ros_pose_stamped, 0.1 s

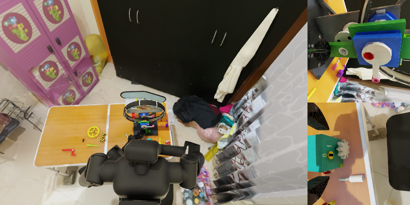R 282 -7 42, 26 -1 -97, 6 100 1, 95. L 419 30 106, 77 -58 -26, -60 -80 0, 0. Camera -142 -42 1521, 52 -1 -85, 2 -100 2
right_pose: {position: {x: 0.2817, y: -0.0073, z: 0.0417}, orientation: {x: 0.030, y: 0.991, z: -0.001, w: 0.129}}
right_gripper: {position: 0.0952}
left_pose: {position: {x: 0.4188, y: 0.0301, z: 0.1057}, orientation: {x: 0.754, y: -0.251, z: 0.576, w: 0.191}}
left_gripper: {position: 0.0000}

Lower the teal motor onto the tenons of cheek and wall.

right_pose: {position: {x: 0.2808, y: -0.0074, z: 0.0410}, orientation: {x: 0.026, y: 0.991, z: -0.001, w: 0.129}}
right_gripper: {position: 0.0551}
left_pose: {position: {x: 0.4214, y: 0.0324, z: 0.1076}, orientation: {x: 0.753, y: -0.249, z: 0.580, w: 0.188}}
left_gripper: {position: 0.0002}
